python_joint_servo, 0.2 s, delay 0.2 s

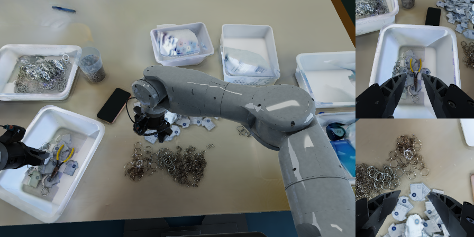R joints -11 -86 -12 -67 11 9 70, 398 91 51, -14 13 -98, 65 76 1, 67. L joints 111 52 -52 -114 -111 -3 -17, 320 425 125, 35 -13 -93, -33 -94 0, 33. Camera 95 17 799, 43 -2 -90, -5 -100 0
right.servo_j([-0.185, -1.505, -0.205, -1.166, 0.192, 0.153, 1.217])
right.gripper.move(0.067)
left.servo_j([1.944, 0.914, -0.911, -1.998, -1.939, -0.046, -0.298])
left.gripper.move(0.033)

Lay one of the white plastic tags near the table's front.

right.servo_j([-0.130, -1.616, -0.352, -1.198, 0.100, 0.183, 1.167])
right.gripper.move(0.068)
left.gripper.move(0.034)
